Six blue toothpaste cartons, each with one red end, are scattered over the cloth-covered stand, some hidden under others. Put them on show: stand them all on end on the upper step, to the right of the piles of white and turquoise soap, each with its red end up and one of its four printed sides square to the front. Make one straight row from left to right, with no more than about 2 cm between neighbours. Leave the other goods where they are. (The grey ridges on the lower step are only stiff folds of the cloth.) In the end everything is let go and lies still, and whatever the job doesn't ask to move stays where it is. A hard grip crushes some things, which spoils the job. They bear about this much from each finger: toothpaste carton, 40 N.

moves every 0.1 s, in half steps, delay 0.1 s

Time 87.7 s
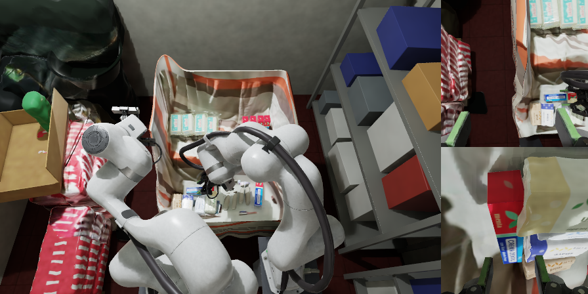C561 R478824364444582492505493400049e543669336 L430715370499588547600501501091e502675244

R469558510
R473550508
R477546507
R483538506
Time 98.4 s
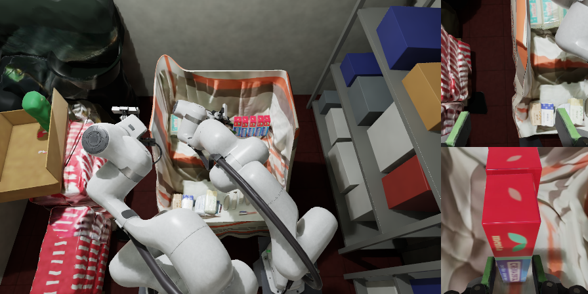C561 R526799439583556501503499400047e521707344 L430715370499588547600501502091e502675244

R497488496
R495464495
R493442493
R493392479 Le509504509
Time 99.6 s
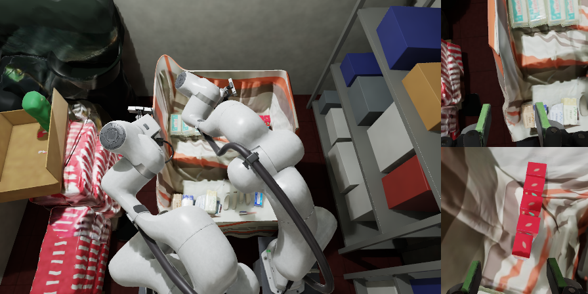C561 R521755439556580521532503405078e539664325 L443723374502590544600501494052e503676244

R611472297477414568507 L666622543494562497500
R617472282483412563500 L667624541493574495500e395390529
R616464278490414558500 L669626539495584495500e384368567
R611454284498420545500 L668624533497594492500
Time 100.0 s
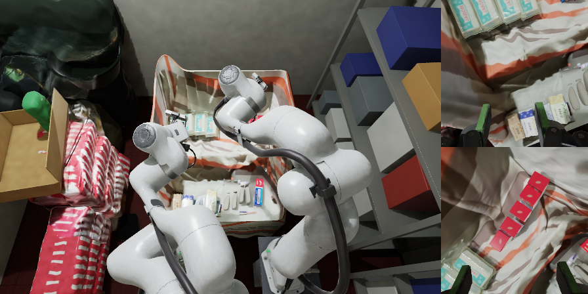C561 R536740425521593531566510425090e568645301 L466739380513590541594502465052e495670242

R596428309509424537500 L670622531499602492500
R589408328516430524500 L667616527503608494500
R588398338518434516500 L665610523507614493500
R597400341518440501500 L660604518513618494500
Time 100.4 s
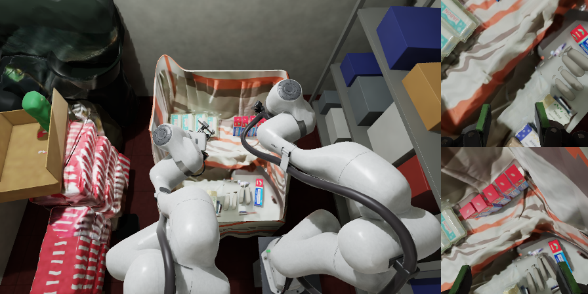C561 R555727403498593535586520454090e595647270 L489756382530590530566503425052e482655254

R605402344521444489500 L655600512518620496500
R611416353521448477500 L650596505520620499500
R612428361520450471500 L647594499522620501500
R596472392518454467500 L641590494523618507500
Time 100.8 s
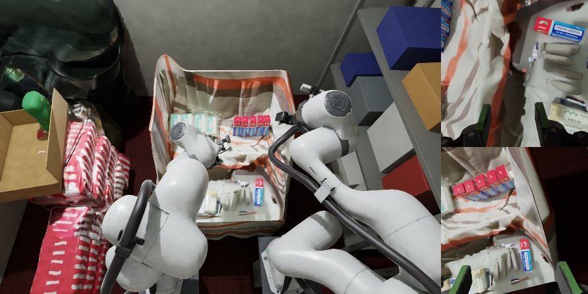C561 R574709384495591542597514480090e610664243 L508770383541590516512512402052e470645278

R580512422515458466500 L634586493521616509500
R543546458511470476500 L630582490519612509500
R512562482504480487500 L628582488515608508500
R491556495501488496500 L627588482512608510500
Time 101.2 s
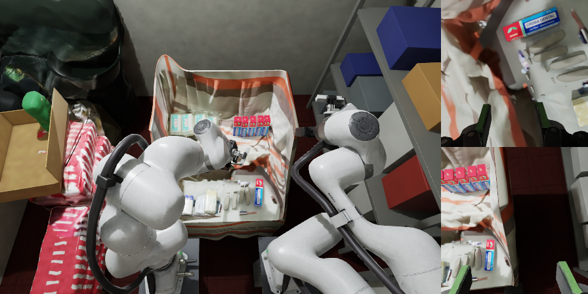C561 R588705373503588548600499497090e613678229 L525781380537593503455521413052e459646303

R484542502502490500500 L624596478508608517500e525576652
R482530504502492502500 L623604473503610522500
R482524504503494504500 L620610465498612529500
R482522504505494505500 L606616467492610529500
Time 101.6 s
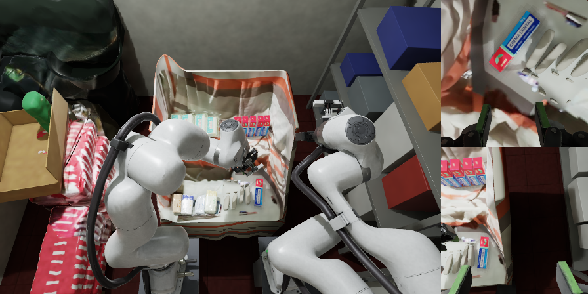C561 R589708372504588547600496500090e614680228 L542793376527596490414519452052e460655324

R482522504505494505500 L593624473488608530500
R484520504503496504500 L570626480485590524500
R490514501 L551626487484572518500
R494506499e512512500 L529608494490548514500
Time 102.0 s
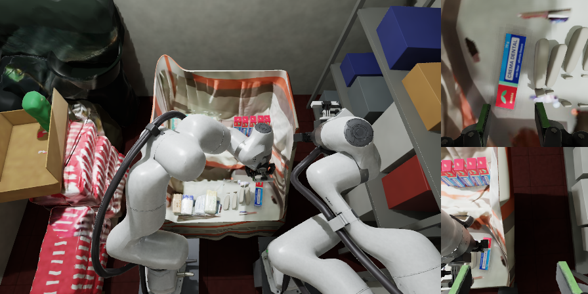C561 R587711373502588548600497502090e614680228 L555806370506597477400506497052e471669337

Re512512500 L512586500495530509500
L503556504499518506500
R496496501 L497532506501514506500
R496498501 L495516507503512506500
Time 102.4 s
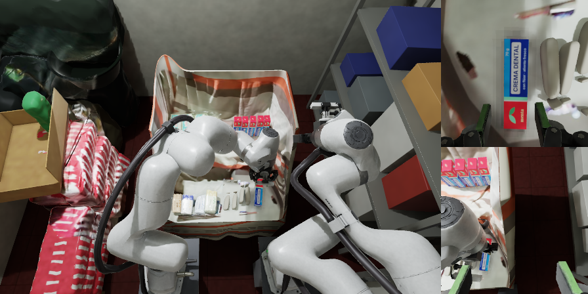C561 R587711373502587549600497502090e615682227 L558818368502596472400504508052e477679344

L495510505503512508500
L492510503503512508500
L492512501503512508500
L494512501503510506500
